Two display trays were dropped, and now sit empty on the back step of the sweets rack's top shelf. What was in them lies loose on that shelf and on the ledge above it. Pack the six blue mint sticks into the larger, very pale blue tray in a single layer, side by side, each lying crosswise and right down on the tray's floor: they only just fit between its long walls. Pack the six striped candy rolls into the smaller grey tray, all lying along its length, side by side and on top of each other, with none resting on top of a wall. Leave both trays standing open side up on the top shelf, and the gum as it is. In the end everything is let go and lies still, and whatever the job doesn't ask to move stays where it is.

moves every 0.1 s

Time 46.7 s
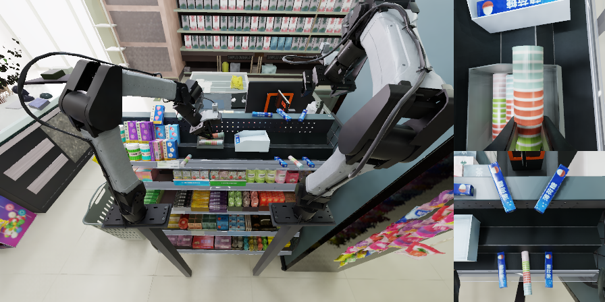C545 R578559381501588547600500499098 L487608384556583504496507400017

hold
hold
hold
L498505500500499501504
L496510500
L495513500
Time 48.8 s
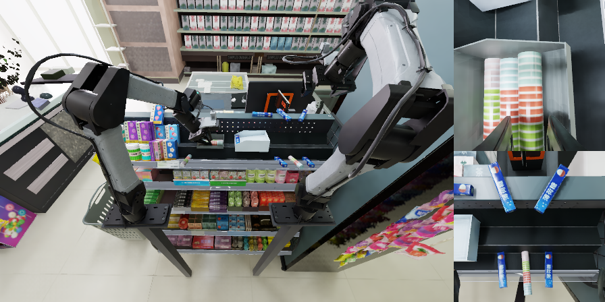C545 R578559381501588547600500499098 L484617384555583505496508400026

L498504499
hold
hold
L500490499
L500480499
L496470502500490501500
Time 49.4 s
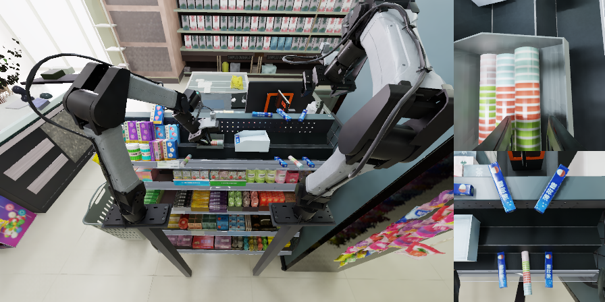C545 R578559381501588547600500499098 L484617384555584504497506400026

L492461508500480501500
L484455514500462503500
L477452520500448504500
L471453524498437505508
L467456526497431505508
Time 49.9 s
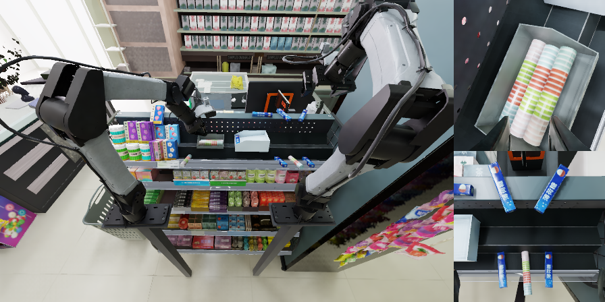C545 R578559381501588547600500499098 L478604388544586525545503411031

L465458526496428505514
L462458525496426504509
L457459524496425503505
L454463522495424502500
L450472520493428501500
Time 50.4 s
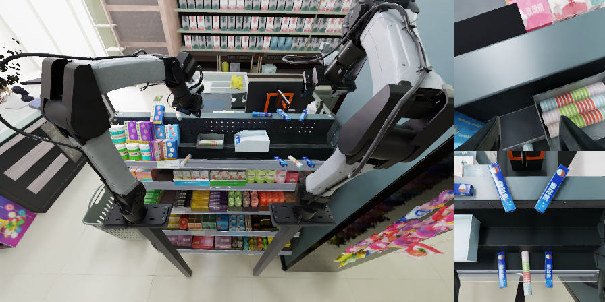C545 R578559381501588547600500499098 L469589399513589543597499475042

L445476517493431501500
L446479512495446502500
L450480509497460503500
L465486501498476504500
L479490498500487505500
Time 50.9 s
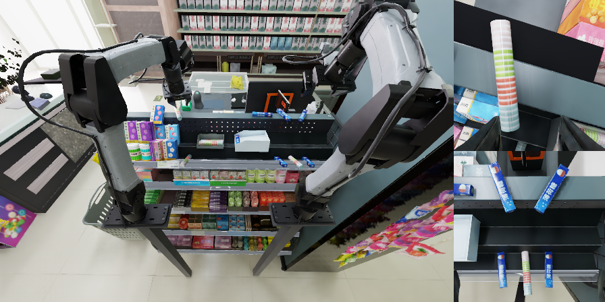C545 R578559381501588547600500499098 L456584406492592537596496529042

L488493496500493505500
L491493498501496505500
L492493500502497505500
L493492501502498505500
L494493502502498504500
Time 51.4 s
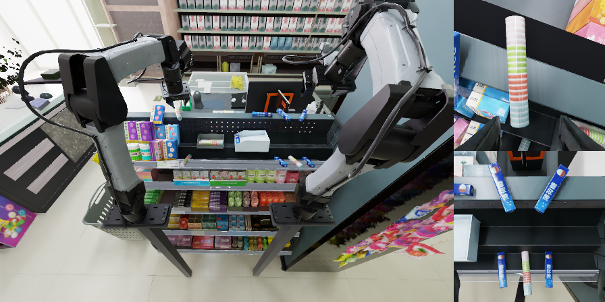C545 R578559381501588547600500499098 L454583405489592536595499532042

L496494502502499503500
L498498500
hold
hold
hold
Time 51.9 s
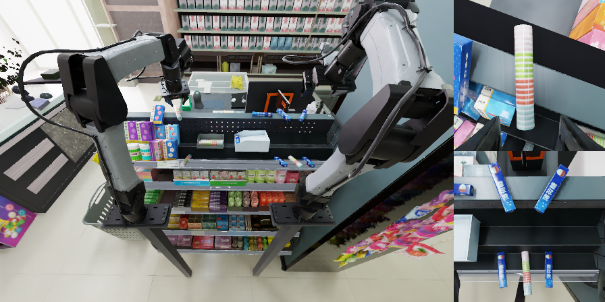C545 R578559381501588547600500499098 L452582406486592538594501534042

hold
L498509504
L495517509
L492527513
L490533517500500499500
L492531517
L497527517
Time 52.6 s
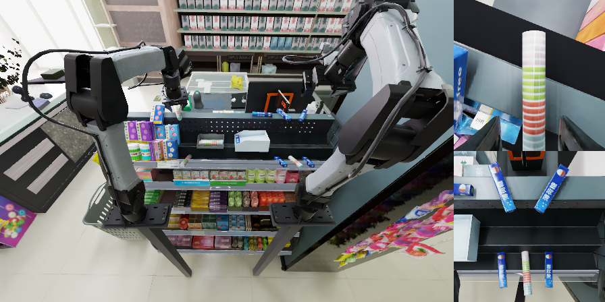C545 R578559381501588547600500499098 L449591409484592536593502536042

L501520514502502498500
L501516511502502498500
L501513508
L500512506
L500510505
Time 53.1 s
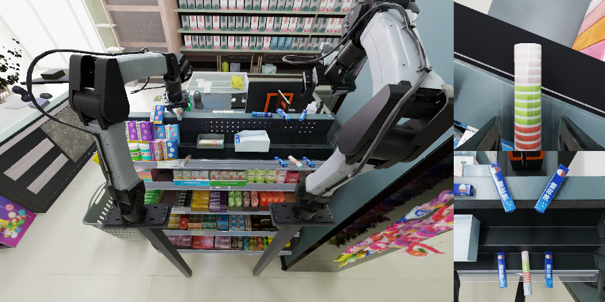C545 R578559381501588547600500499098 L449595412485591538593501536042

L500509503
L500508502499502499500
L501507501498502499500
L500508500498502499488
L500507500498502499488
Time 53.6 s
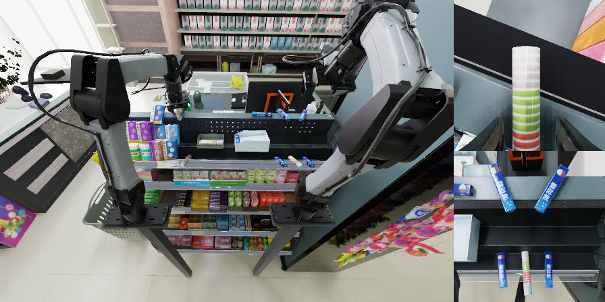C545 R578559381501588547600500499098 L449596413485591538594501535034

L500505500499502499492
L501503500
L501502500
hold
L500500500500500500480
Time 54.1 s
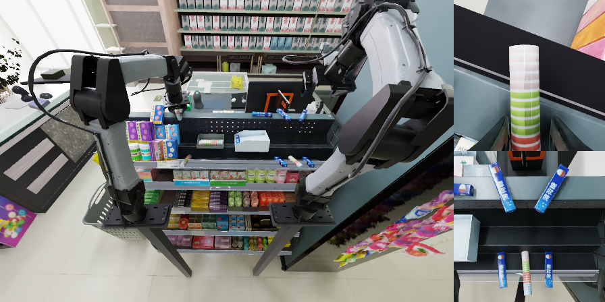C545 R578559381501588547600500499098 L449597413486592538594500534025

L500500500500500500480
L500500500500500500489
L500500500500500500493
L500500500500500500493
L500500500500500500493
L500491500500500500483
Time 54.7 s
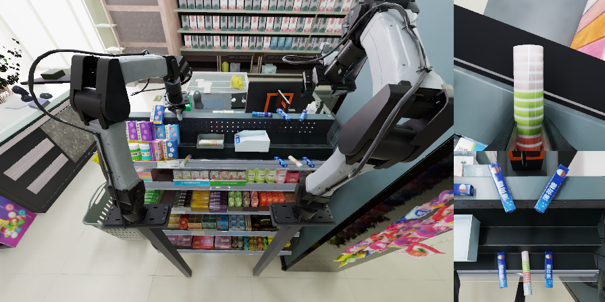C545 R578559381501588547600500499098 L449597413486592538594500534017

L500483500
L505480497501507502490
L511479494502515504490
L523483486504531508490
L534483479507544510490
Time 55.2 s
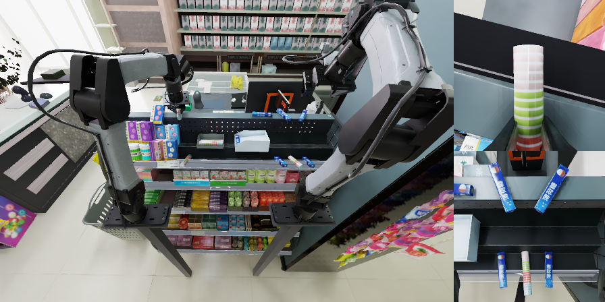C545 R578559381501588547600500499098 L451596410488592538598506518017

L544483474511556511490
L549480479516563510490
L551483484519567508490
L553486488520569507490
L556490490521570505490
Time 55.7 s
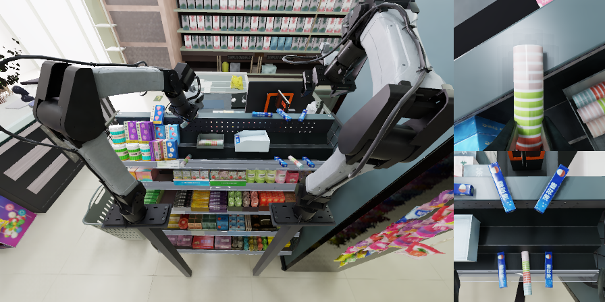C545 R578559381501588547600500499098 L465597398511587548583519447017

L559493489521571503490
L562500488521571502490
L563507486520571501490
L557511487518562500490
L551511493517554498490
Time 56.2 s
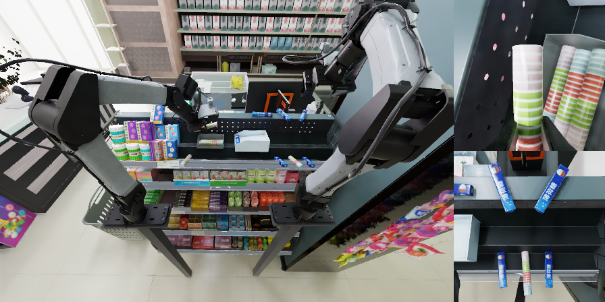C545 R578559381501588547600500499098 L481605393543581540521534408017

L535510497514537497490
L522508498511524496490
L513503499508514495490
L509499501506509495490
L509494503505506495490
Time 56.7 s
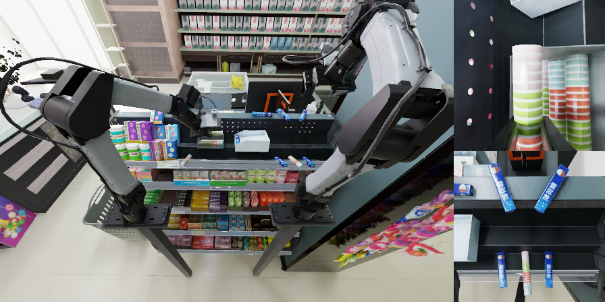C545 R578559381501588547600500499098 L485611392552578534498540409017

L508493503503504495490
L507492502502503496490
L507493501502502496490
L507493501502502496490
L506493501502502496490
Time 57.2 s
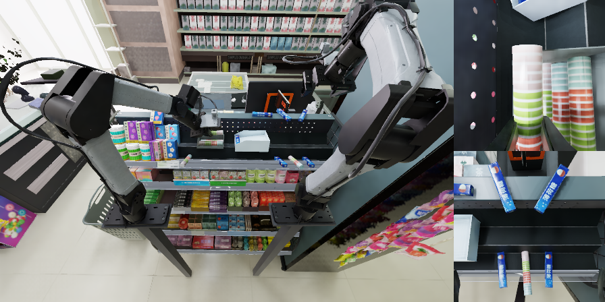C545 R578559381501588547600500499098 L486611392554577534497542409017

L506493501501502497490
L504495500
L502496500
L502496501
L501496501
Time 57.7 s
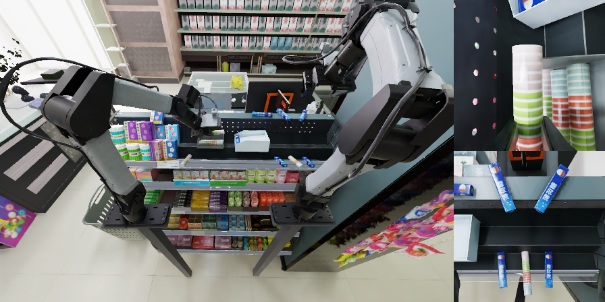C545 R578559381501588547600500499098 L487610392556576533497542409017

L501497502
L501497502
L501497501
L501497501
L501497502
L501497501
L500498501
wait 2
L498502503500500500504
L496505506
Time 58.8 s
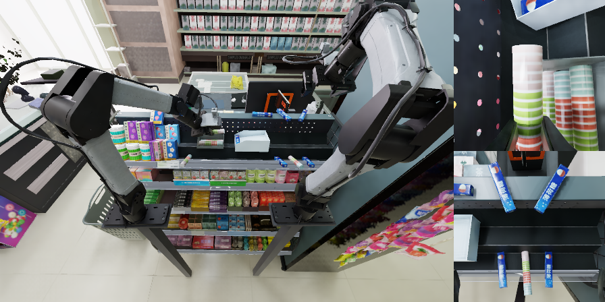C545 R578559381501588547600500499098 L487610392556575534497543410017

L494508507
L494511508500499500490
L494513506
L494513504500500500504
L493515502
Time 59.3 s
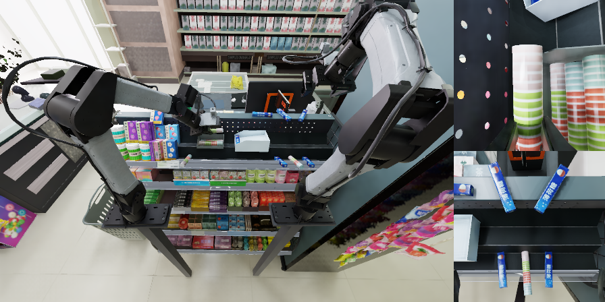C545 R578559381501588547600500499098 L485610395556574536498545411017

L494518499498500500490
L496523497497500500490
L498526497497500501504
L497523497497500501500
L497518497497500501490
